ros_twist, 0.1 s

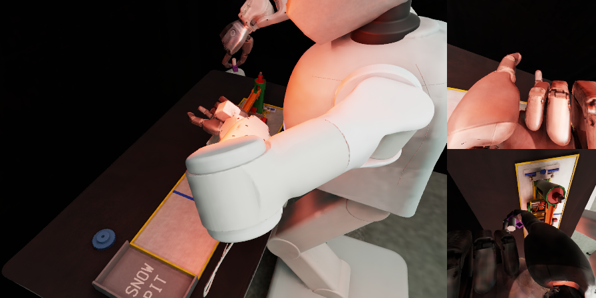R 444 -322 215, 10 -26 -96, -86 -51 5, 15, tips -49 -81 194, -47 -105 195, -28 -77 96, -8 -81 90, 9 -89 81. L 419 60 264, 97 -17 19, -12 -96 -27, 47, tips -57 65 197, -55 122 198, -29 79 95, -10 81 91, 9 87 82. Camera 94 682 765, 27 -68 -68, -93 -36 0

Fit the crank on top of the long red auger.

right_twist: {linear: {x: -0.189, y: -0.137, z: 0.021}, angular: {x: 0.06, y: -0.02, z: -0.65}}
right_gripper: {position: 0.000}
right_thumb: {thumb_x: 0.000, thumb_y: 0.000, thumb_z: 0.000}
right_index: {index_x: 0.000, index_y: 0.000, index_z: 0.000}
right_middle: {middle_x: 0.000, middle_y: 0.000, middle_z: 0.000}
right_ring: {ring_x: 0.000, ring_y: 0.000, ring_z: 0.000}
right_little: {little_x: 0.000, little_y: 0.000, little_z: 0.000}
left_twist: {linear: {x: 0.000, y: 0.000, z: 0.000}, angular: {x: 0.00, y: 0.00, z: 0.00}}
left_gripper: {position: 0.049}
left_thumb: {thumb_x: 0.000, thumb_y: 0.000, thumb_z: 0.000}
left_index: {index_x: 0.000, index_y: 0.000, index_z: 0.000}
left_middle: {middle_x: 0.000, middle_y: 0.000, middle_z: 0.000}
left_ring: {ring_x: 0.000, ring_y: 0.000, ring_z: 0.000}
left_little: {little_x: 0.000, little_y: 0.000, little_z: 0.000}
